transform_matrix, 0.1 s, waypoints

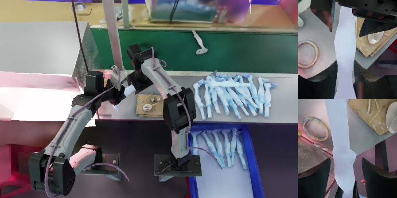R 337 30 144, 17 10 -98, -77 -61 -20, 54. L 289 83 159, 59 -58 -56, -70 -71 1, 27. Camera -128 -36 885, 48 -1 -88, 2 -100 2
right matrix: 0.618 -0.766 0.174 0.337 -0.785 -0.611 0.101 0.030 0.029 -0.199 -0.980 0.144; gripper: 0.054
left matrix: 0.407 -0.701 0.586 0.289 -0.387 -0.713 -0.584 0.083 0.827 0.011 -0.562 0.159; gripper: 0.027

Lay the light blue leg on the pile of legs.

right matrix: 0.618 -0.766 0.176 0.337 -0.785 -0.611 0.096 0.029 0.034 -0.198 -0.980 0.145; gripper: 0.055
left matrix: 0.411 -0.696 0.588 0.289 -0.386 -0.718 -0.580 0.082 0.826 0.012 -0.564 0.159; gripper: 0.000
